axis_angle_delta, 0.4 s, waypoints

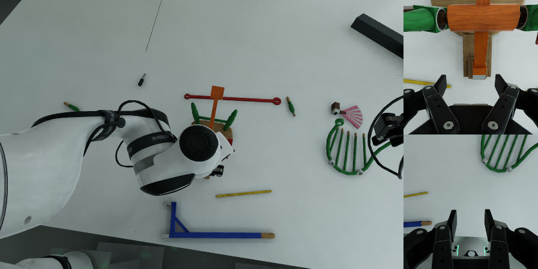R 408 -383 310, 0 0 -100, 6 -100 0, 39. L 353 40 65, 16 2 -99, -6 -100 -3, 77. Camera 140 8 756, 45 5 -89, 14 -99 1

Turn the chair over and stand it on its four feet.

right position: 0.0 -0.1 0.1; rotation: 0.51 0.12 -0.85 0.4; gripper: 4.0
left position: 0.7 -1.0 -1.9; rotation: -0.99 0.07 0.15 1.2; gripper: 7.6
